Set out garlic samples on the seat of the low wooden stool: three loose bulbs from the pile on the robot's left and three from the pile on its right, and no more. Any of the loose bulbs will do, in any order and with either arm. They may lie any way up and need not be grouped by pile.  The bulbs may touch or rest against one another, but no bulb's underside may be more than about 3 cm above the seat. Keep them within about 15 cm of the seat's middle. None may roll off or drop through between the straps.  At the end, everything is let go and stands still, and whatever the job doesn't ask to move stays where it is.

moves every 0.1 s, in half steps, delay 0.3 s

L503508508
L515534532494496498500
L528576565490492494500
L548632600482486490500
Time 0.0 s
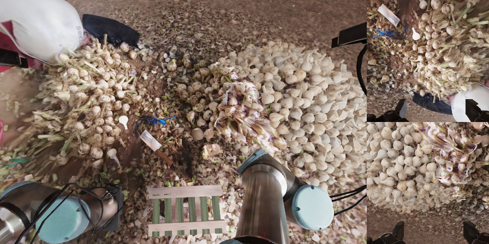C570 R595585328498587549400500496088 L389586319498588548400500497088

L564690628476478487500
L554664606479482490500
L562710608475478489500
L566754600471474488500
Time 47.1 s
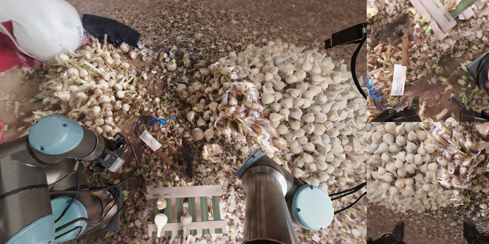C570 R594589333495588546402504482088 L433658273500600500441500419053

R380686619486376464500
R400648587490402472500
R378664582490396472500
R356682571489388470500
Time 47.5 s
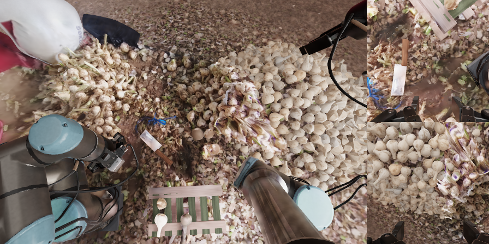C570 R587604346489592538418514444088 L433658273500600500441500419053

R326712563489372467500
R354674545491396474500
R335692528491388474500
R321704508491384474500
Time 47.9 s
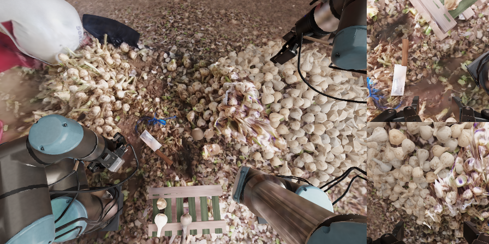C570 R573625357486595528453518414088 L433658273500600500441500419053

R356664501494406479500
R337684482493396478500
R329696462493390478500
R364656464495412482500
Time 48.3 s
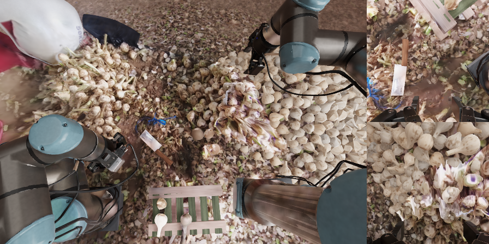C570 R553648362486597517500518402088 L433658273500600500441500419053

R353672446495404482500
R352676429495400482500
R348686412493394481500
R383648424495418485500
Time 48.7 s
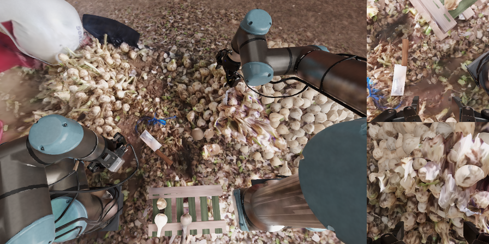C570 R534669359489599510542513410088 L433658273500600500441500419053

R390642417495420485500
R405632414495426488500
R413624414495430488500
R427608420496438489500
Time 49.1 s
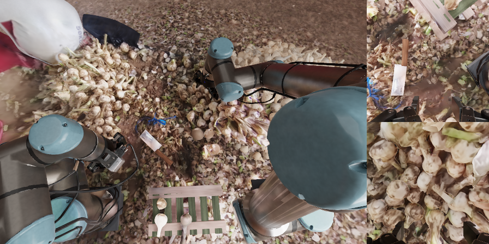C570 R517689351494600504574507434088 L433658273500600500441500419053

R446582437497452492500
R465554458497468495500
R480532474498482496500
R491518486498490499500
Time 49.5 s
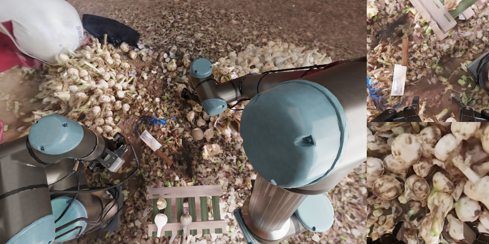C570 R507704341498600501590502457088 L433658273500600500441500419053

R495508493
R498504496
R500502497
R498502499
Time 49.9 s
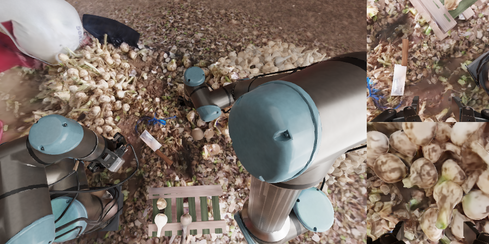C570 R503708337500600500594500467088 L433658273500600500441500419053

hold
hold
hold
hold
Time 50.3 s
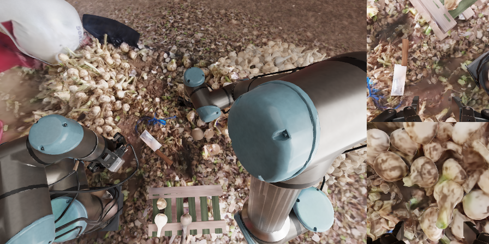C570 R503709337500600499595500468088 L433658273500600500441500419053

hold
R499502492501500498468
R497506482501500498468
R499518480501500498468
R499528483
R501538490500500500482
R502544494
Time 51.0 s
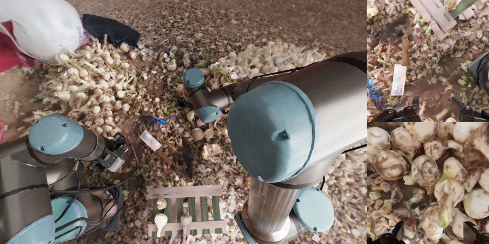C570 R503709336500600500595500468081 L433658273500600500441500419053

R503548497
R503540497
R501532498
R501526498
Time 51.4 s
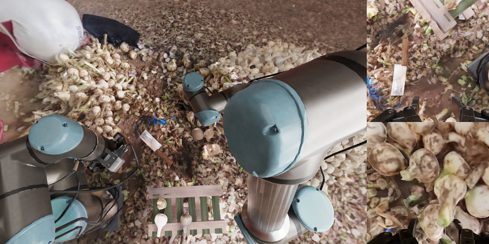C570 R503713334500600500595500468056 L433658273500600500441500419053

R501518498
R501514498
R501510498500500500460
R503506500500500500460
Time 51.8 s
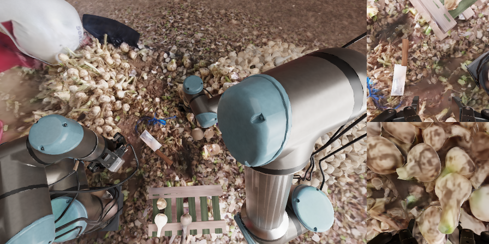C570 R503717334500600500595500468056 L433658273500600500441500419053

R503504500500500500460
hold
R500490497500500500460
R500478494500500500460
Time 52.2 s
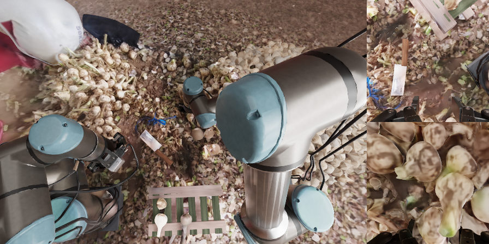C570 R503719334500600500595500468050 L433658273500600500441500419053

R498466493500502500460
R495456493500502500460
R494452492
R492450491
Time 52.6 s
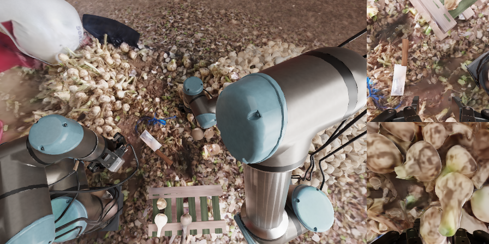C570 R503718334500600500595500468042 L433658273500600500441500419053

R492450491
R492450491
R494458492
R494470495
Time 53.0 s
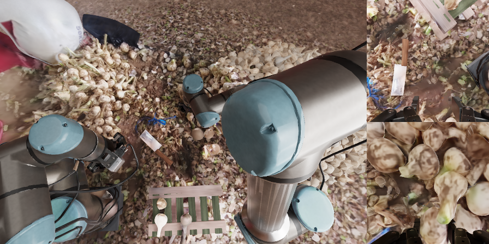C570 R502713333500600500595500467042 L433658273500600500441500419053

R495480496
R497488497
R498492499
R497494500
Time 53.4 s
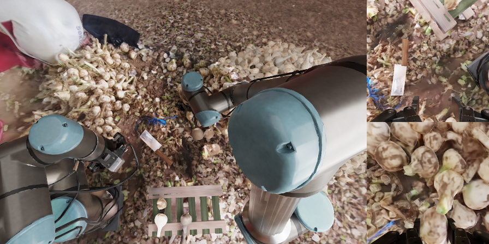C570 R501708332500600500595500467042 L433658273500600500441500419053

R497496500
hold
hold
R494492492
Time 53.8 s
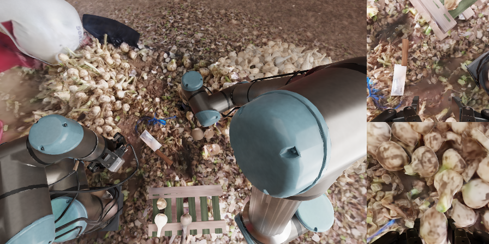C570 R501707332500600500595500467042 L433658273500600500441500419053

R480474462500496500490
R462448413500492500490
R443418352500486500490
R432392289500482500490
R447410318500484500490
R454400276500482500490
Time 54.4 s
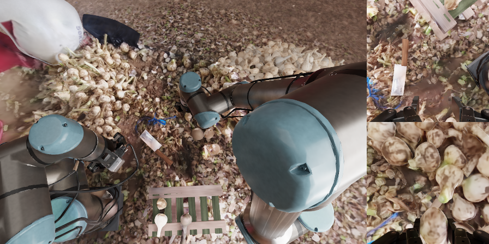C570 R499704328500600500595500469042 L433658273500600500441500419053

R474394238498478499490
R486416283498482499490
R506414245498480499490
R535418220500478500490
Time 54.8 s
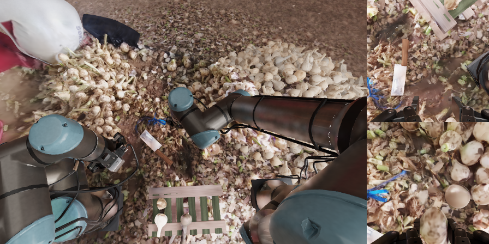C570 R491692304500600500597500475042 L433658273500600500441500419053

R537438272500482500490
R566442252500478500490
R592454249500478500490
R582468303500482500490
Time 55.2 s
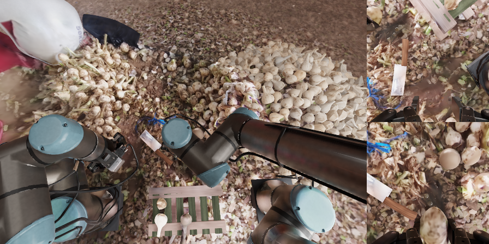C570 R490680274500600500599500484042 L433658273500600500441500419053

R603478300500480500490
R614488315500480500490
R623496326498480499490
R618502350498482499490
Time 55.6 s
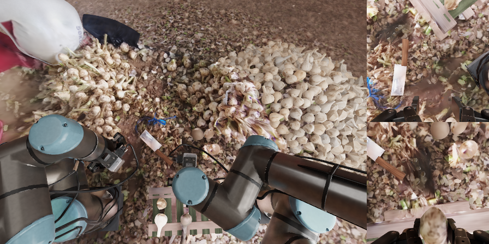C570 R499674245500600500600500492042 L433658273500600500441500419053

R595506389500486497490
R565508429501492498490
R540506460
R523506480
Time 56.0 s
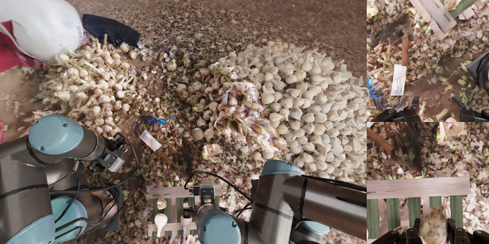C570 R512672225500600500600500500042 L433658273500600500441500419053

R512504492
R507504495
R504502498
hold
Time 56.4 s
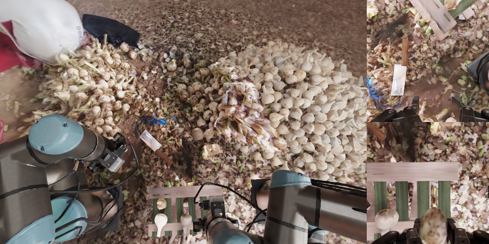C570 R518673218500600500600500503042 L433658273500600500441500419053

hold
hold
hold
hold
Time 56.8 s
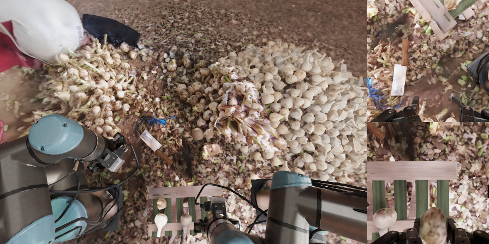C570 R519673218500600501600500503042 L433658273500600500441500419053

R500512500
R500524500
R501536498
R501542498
R501546498
R501548498
R503550497
R501540498
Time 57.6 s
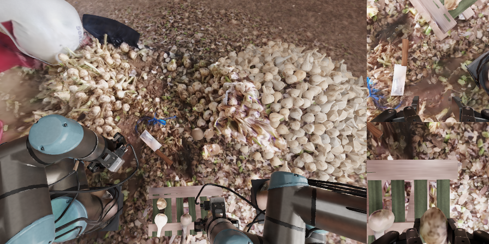C570 R519677217500600501600500503042 L433658273500600500441500419053

R501532498
R501524498
R498516499499500502522
R498510499499500502522
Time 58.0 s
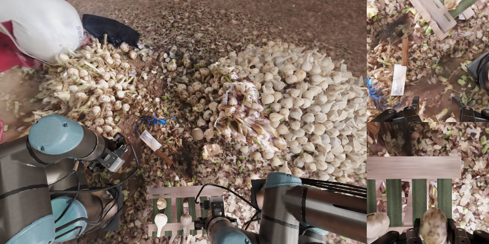C570 R519682217500600501600500503042 L433658273500600500441500419053

R498506499499500502522
R498504499500500500522
R498490499500500500519
R500476500
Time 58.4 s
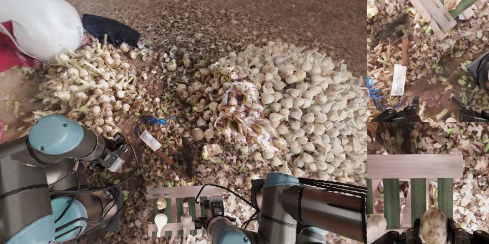C570 R519685217500600500600500503043 L433658273500600500441500419053

R500464500
R497454500
R497450500
R497448500
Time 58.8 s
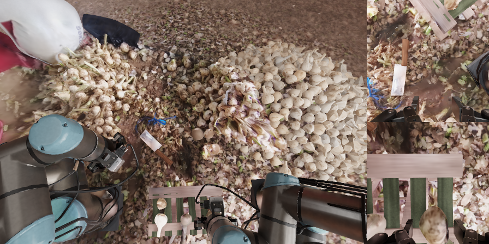C570 R519684217500600500600500503064 L433658273500600500441500419053

R499448502
R500448500
R500456500
R500468500
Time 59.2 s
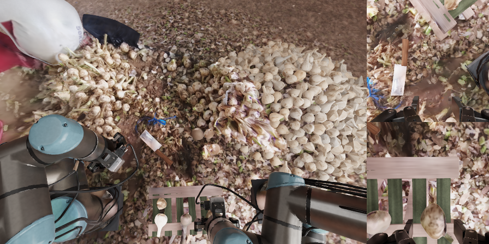C570 R519679217500600500600500503064 L433658273500600500441500419053

R500480500
R499488502
R499492502
R499496502
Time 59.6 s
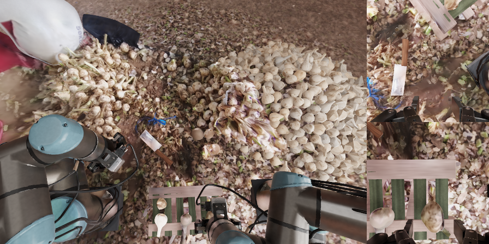C570 R519674217500600500600500503064 L433658273500600500441500419053

hold
hold
hold
hold
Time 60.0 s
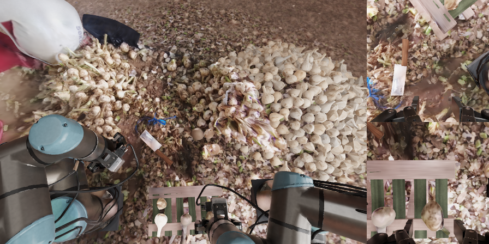C570 R519673217500600500600500503064 L433658273500600500441500419053

R495500503500502500500
R483494514500510500500
R460486531500524500500
R434476554500540500500
R408468584500558500500
R384464614500574500500
R364462647500590500500
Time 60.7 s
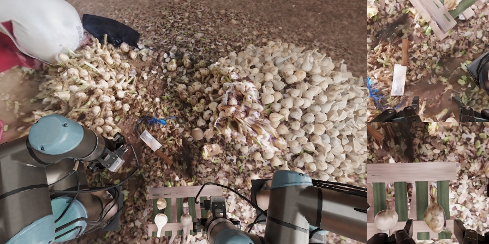C570 R517672219500600500600500499064 L433658273500600500441500419053

R349466682500604500500
R343476719500616500500
R377486680500592500500
R380498706500598500500
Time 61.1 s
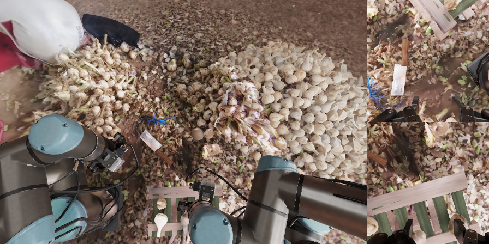C570 R504668231500600500596500471064 L433658273500600500441500419053

R387512736500604500500
R414512693500584500500
R416526732500596500500
R427542766500606500500
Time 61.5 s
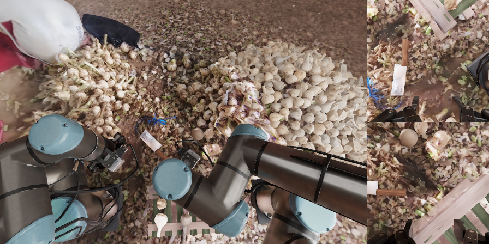C570 R488665255500600500575500434064 L433658273500600500441500419053

R445538718500586500500
R457556752500598500500
R476574777500606500500
R487564725500586500500
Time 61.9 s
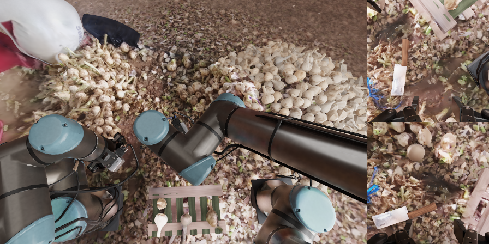C570 R477668282501600500543500410064 L433658273500600500441500419053

R504580751500594500500
R523596762500598500500
R524580710500578500500
R540594724500584500500
